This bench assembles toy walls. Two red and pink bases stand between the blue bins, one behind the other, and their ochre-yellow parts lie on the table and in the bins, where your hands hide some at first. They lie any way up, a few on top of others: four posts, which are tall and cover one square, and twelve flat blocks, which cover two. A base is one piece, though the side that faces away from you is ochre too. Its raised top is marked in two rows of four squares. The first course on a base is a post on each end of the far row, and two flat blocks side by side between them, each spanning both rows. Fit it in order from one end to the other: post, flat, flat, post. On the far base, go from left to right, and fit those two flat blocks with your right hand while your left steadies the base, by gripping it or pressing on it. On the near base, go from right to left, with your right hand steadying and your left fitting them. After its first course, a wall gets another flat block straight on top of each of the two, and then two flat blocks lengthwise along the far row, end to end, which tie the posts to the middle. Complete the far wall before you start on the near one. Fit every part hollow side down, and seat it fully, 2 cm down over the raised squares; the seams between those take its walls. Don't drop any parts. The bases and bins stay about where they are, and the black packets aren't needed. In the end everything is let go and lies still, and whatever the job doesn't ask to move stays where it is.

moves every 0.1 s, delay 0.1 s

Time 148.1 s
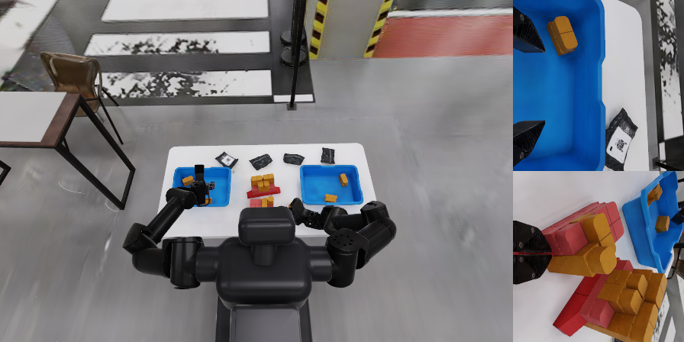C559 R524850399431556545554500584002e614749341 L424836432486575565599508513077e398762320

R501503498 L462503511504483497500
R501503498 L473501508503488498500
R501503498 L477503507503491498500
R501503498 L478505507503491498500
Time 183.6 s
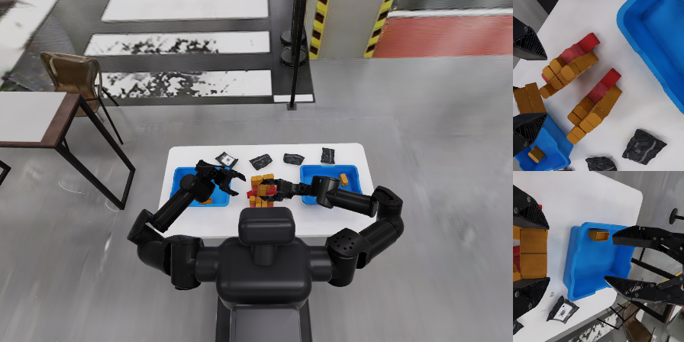C559 R504812407423559524506469595057e616737347 L478804408545588516553459574061e399758329

R499512495488501486490 L477507501509512512500
R499511496488501487490 L478507502509512512500
R499511495488501487490 L478507502509511512500e487481502
R501513497488501486490 L479507502509512512500e487480502
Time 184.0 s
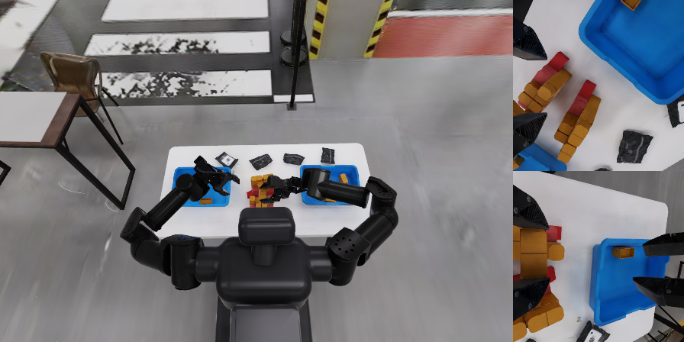C559 R504817404435575514503484599057e611735353 L470806408534592520570461560061e395754329

R500514497489501488490 L479506502509512513500
R501516499490501489490 L481506501509512513500
R502516499493501493490 L480506501509512512500
R500513500498500497490 L480505500509513512500
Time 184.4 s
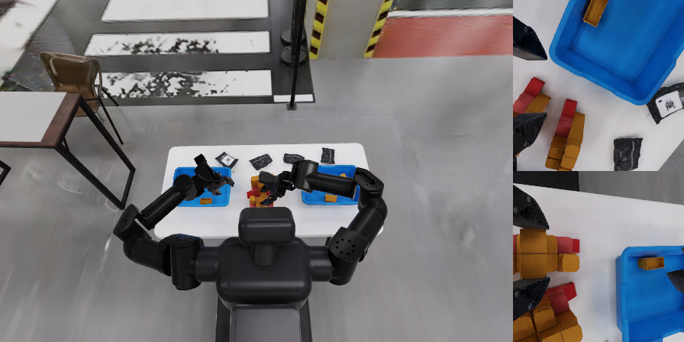C559 R505824403449586502503499600057e602734360 L459810409518594529587471540061e391747328

R501509499e498508499 L479506500509512512500
R499504498e499507498 L479506501509512512500
L477507500509512512500
L477508500509512511500
